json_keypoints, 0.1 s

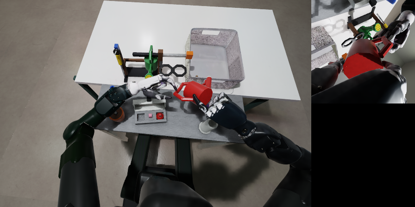R 382 -72 284, 72 56 -42, -26 77 58, 69, tips -15 66 176, -16 149 183, -23 96 122, -42 99 120, -60 102 115. L 387 29 275, -47 -88 -3, 76 -43 50, 27, tips -4 98 168, -6 145 179, 4 105 117, 24 109 118, 42 111 116. Camera 171 60 717, 36 6 -93, 13 -99 -1
{"right": {"points": [295.9, -138.8, 334.1, 393.6, -105.8, 258.5, 370.4, -37.6, 310.2], "thumb": [-14.8, 66.0, 175.5], "index": [-16.0, 149.4, 183.2], "middle": [-23.2, 95.9, 121.9], "ring": [-42.4, 99.3, 119.7], "little": [-60.4, 101.7, 115.0]}, "left": {"points": [443.9, 134.3, 279.1, 404.8, 18.7, 286.6, 369.4, 38.6, 263.2], "thumb": [-4.3, 97.8, 168.5], "index": [-5.9, 144.7, 178.9], "middle": [4.4, 104.6, 116.5], "ring": [24.0, 109.0, 117.6], "little": [42.0, 111.2, 116.1]}}

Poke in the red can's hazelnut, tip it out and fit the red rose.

{"right": {"points": [296.3, -139.9, 336.3, 388.6, -89.3, 274.8, 377.3, -56.1, 300.4]}, "left": {"points": [447.2, 142.2, 276.7, 413.0, 24.5, 288.0, 371.1, 46.7, 260.9], "thumb": [-4.3, 98.4, 168.3], "index": [-5.9, 143.9, 178.8]}}
